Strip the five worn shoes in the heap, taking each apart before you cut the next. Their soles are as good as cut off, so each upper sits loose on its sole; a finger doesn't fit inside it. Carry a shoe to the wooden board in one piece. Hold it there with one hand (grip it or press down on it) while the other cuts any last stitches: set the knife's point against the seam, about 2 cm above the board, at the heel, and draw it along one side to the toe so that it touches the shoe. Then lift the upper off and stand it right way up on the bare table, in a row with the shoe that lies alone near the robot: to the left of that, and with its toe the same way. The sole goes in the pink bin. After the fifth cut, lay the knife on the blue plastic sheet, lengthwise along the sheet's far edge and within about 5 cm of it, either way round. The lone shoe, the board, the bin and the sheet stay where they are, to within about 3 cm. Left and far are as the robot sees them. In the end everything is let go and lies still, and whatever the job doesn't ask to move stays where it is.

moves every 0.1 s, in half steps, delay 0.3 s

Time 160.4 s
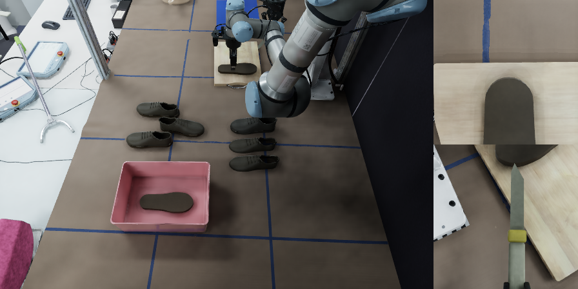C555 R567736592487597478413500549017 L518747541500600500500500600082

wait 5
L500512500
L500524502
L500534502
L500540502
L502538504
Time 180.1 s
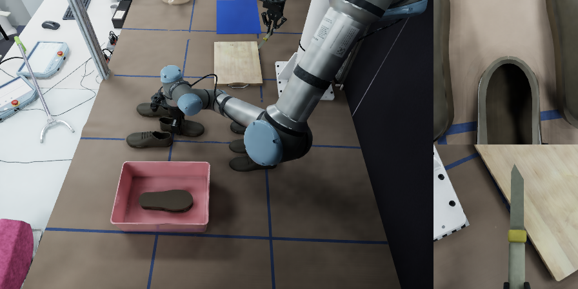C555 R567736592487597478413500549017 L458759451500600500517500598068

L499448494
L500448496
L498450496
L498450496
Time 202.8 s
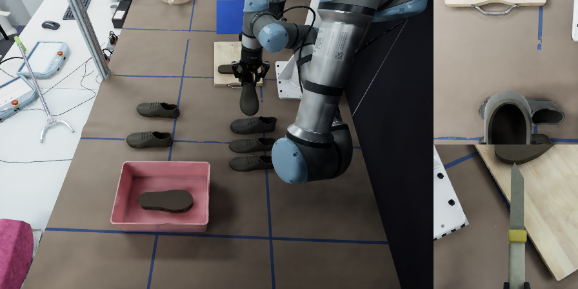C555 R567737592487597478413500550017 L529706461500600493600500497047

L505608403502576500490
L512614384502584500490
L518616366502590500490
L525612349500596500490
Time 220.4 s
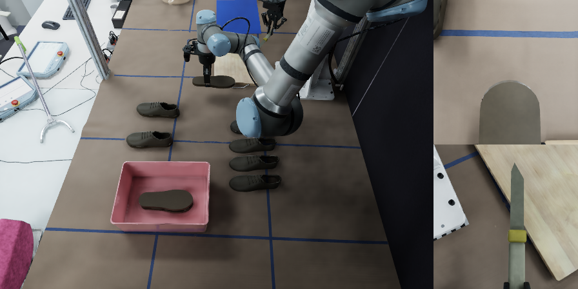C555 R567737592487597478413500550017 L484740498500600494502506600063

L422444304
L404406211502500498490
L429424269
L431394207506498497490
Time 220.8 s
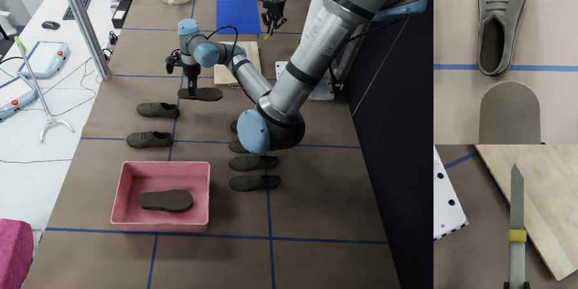C555 R567737592487597478413500550017 L470733471500600493502507600063

L456416275
L466396236508498499490
L482420301506498499490
L492408282508498501490
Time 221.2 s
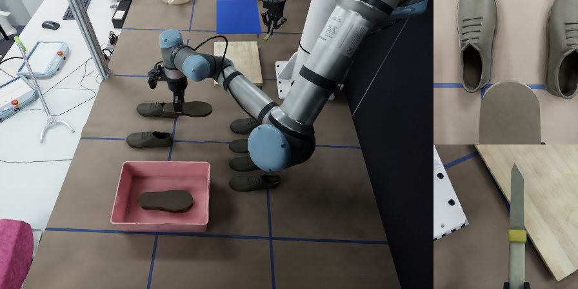C555 R567737592487597478413500550017 L461722440501600494502506600063

L504410295510498501490
L510422324508498501490
L511444373506498501490
L509466421
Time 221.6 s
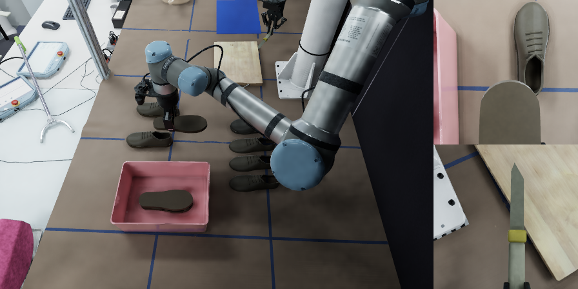C555 R567737592487597478413500550017 L458711414501600497502503600063

L506482457
L504492478
L503498490
L503500494
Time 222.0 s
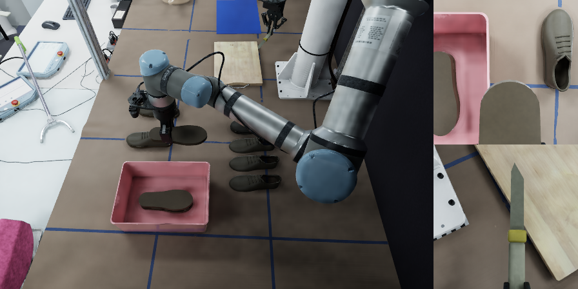C555 R567737592487597478413500550017 L459704399500600500501500600063

hold
hold
hold
L498502504
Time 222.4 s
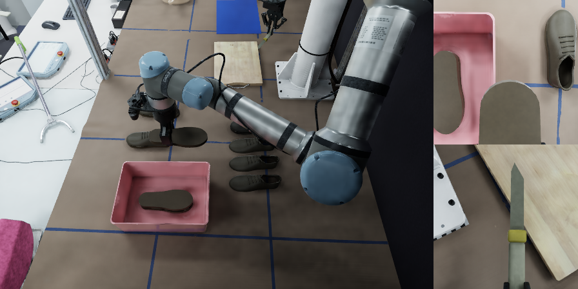C555 R567737592487597478413500550017 L460704398500600500501500600063

L498502504
L498502504
L498502504
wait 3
L493510491
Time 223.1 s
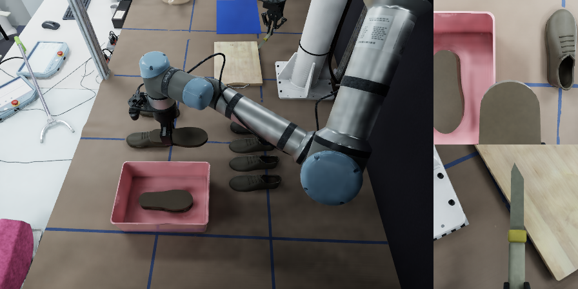C555 R567737592487597478413500550017 L460704398500600500501500600063

L475538468
L450578436
L430622396
L419656359
L423676332
L445640362
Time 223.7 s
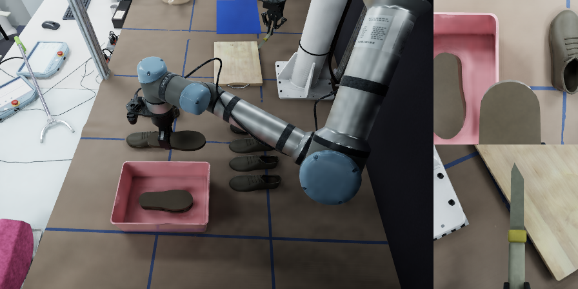C555 R567737592487597478413500550017 L456710394500600500501500600063

L459634359
L474618370
L484596389
L491566419
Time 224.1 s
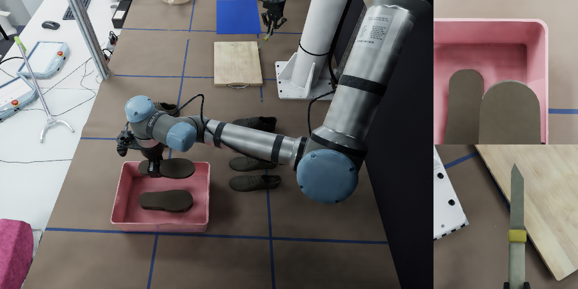C555 R567737592487597478413500550017 L447729376500600500501500600063

L495540448
L499520472
L499508486
L499502492
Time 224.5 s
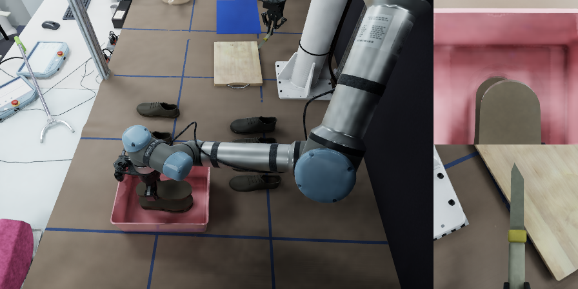C555 R567737592487597478413500550017 L445740364500600500501500600063

L500498496
hold
hold
hold
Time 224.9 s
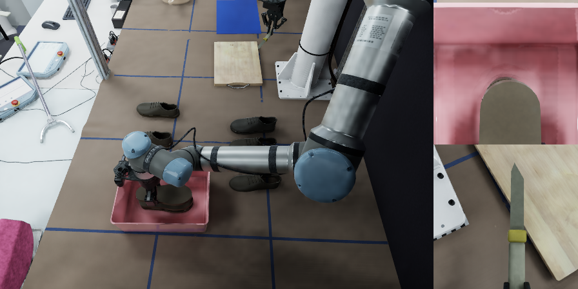C555 R567737592487597478413500550017 L445742363500600500501500600063

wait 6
L500514500
L500526500
L500536500
L500542500
L498538502
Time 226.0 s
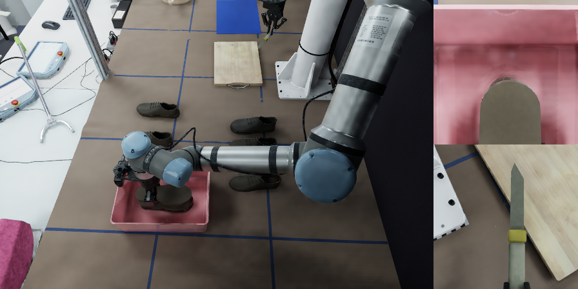C555 R567737592487597478413500550017 L445742362500600500501500600063

L498534502
L498528502
L498522502
L498514502
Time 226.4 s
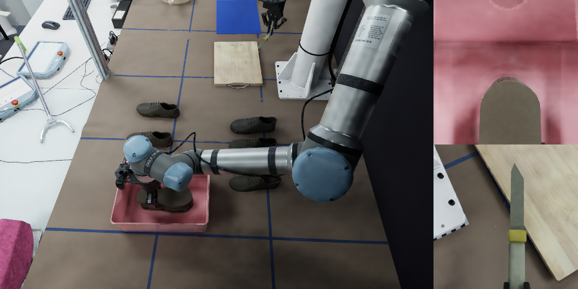C555 R567737592487597478413500550017 L445746362500600500501500600063

L498510502
L498506502500502500515
L498504502500502500515
L500500502500502500515
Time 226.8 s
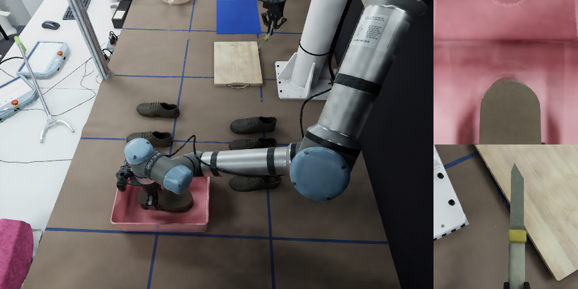C555 R567737592487597478413500550017 L445748362500600500501500600063

L500496502500500500515
L500482502500500500525
L500470502500500500511
L500460502500500500510
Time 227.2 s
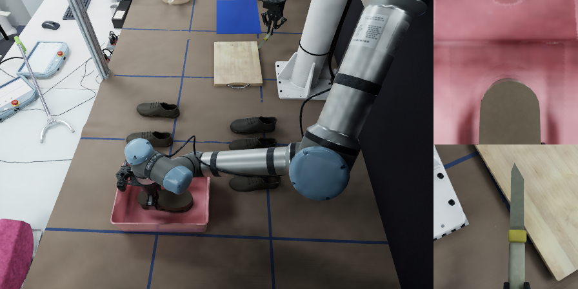C555 R567737592487597478413500550017 L445749362500600500501500600077

L500454498500500500510
L500450498
L500456498
L500468498
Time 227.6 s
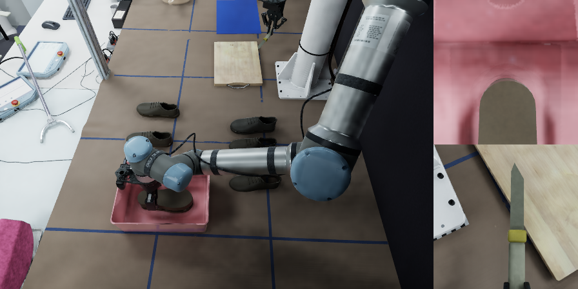C555 R567737592487597478413500550017 L445745363500600500501500600087

L502480498
L502488498
L502492498
L502494498
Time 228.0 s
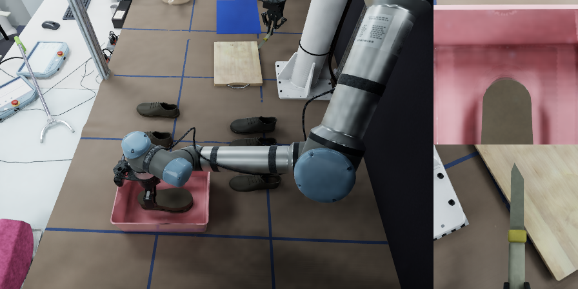C555 R567737592487597478413500550017 L445741363500600500502500600087

L500496498
hold
hold
hold
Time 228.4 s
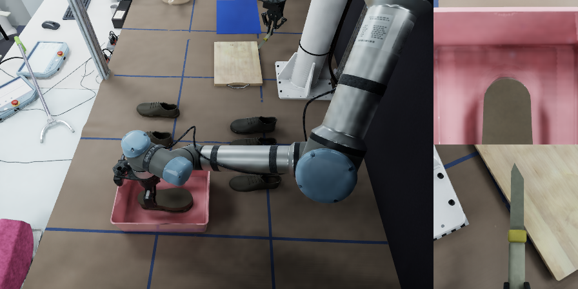C555 R567737592487597478413500550017 L445740362500600500501500600087

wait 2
L495482531
L488440591500504500500
L488394652
L491382669500508500500
L496404637500506500500
L500436592
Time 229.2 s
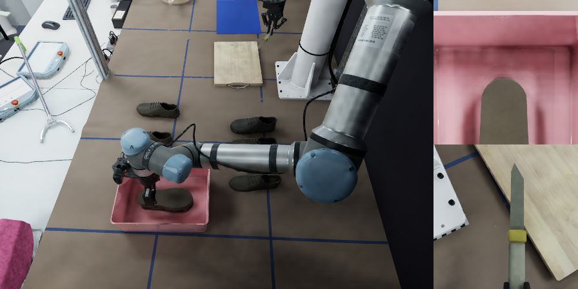C555 R567737592487597478413500550017 L444736367500600500502500600087

L501464552
L501484528
L499492516
L499498508
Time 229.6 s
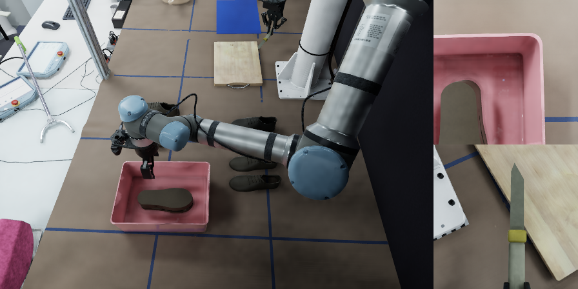C555 R567737592487597478413500550017 L444725383500600500504500600087

hold
hold
L500504496
L500504496
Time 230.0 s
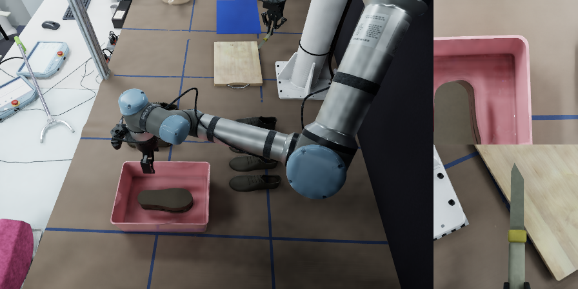C555 R567737592487597478413500550017 L444724385500600500504500600087

L500502496
L502502496
L502502496
hold
hold
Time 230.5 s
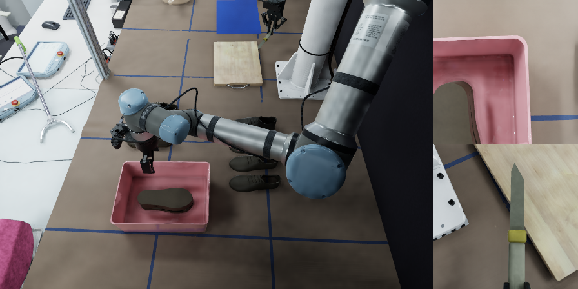C555 R567737592487597478413500550017 L444724385500600500504500600087

L489510531
L463534624498506500500
L437566757498512500500
L442560744498512500500
L456548699498510500500
L465562780500512500500
L478548723500510500500
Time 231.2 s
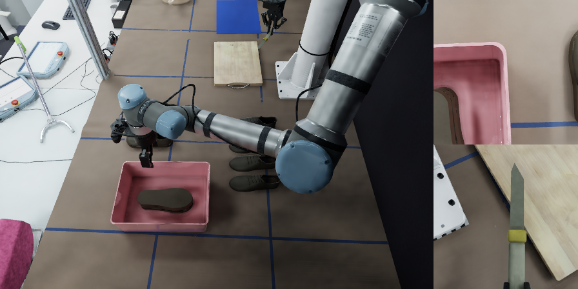C555 R567737592487597478413500550017 L439729401500600499507501600087

L491564828502514500500
L500548765502510500500
L504534702502508500500
L519536737502508502500
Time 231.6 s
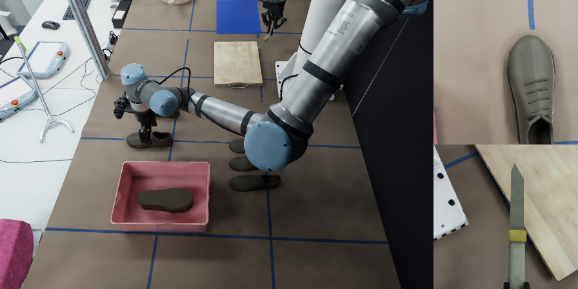C555 R567737592487597478413500550017 L435736429501600499511501599087

L526530721502508502500
L524524683502506502500
L518514629
L513508575
